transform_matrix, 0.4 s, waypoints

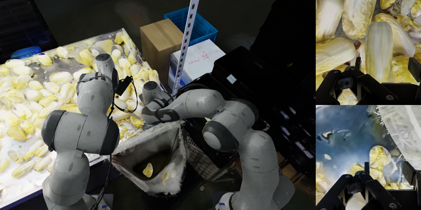R 508 54 49, 0 0 -100, -99 13 0, 57. L 599 273 155, 0 -1 -100, -89 45 0, 78. Camera -85 31 1121, 55 -1 -84, -2 -100 0
right matrix: -0.134 -0.991 -0.001 0.508 -0.991 0.134 -0.003 0.054 0.003 0.000 -1.000 0.049; gripper: 0.057
left matrix: -0.446 -0.895 0.000 0.599 -0.895 0.446 -0.007 0.273 0.006 -0.003 -1.000 0.155; gripper: 0.078

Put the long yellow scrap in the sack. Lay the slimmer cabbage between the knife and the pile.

right matrix: -0.125 -0.992 0.000 0.513 -0.992 0.125 -0.002 0.055 0.003 0.000 -1.000 0.013; gripper: 0.058
left matrix: -0.439 -0.898 0.003 0.602 -0.898 0.439 -0.005 0.274 0.003 -0.005 -1.000 0.088
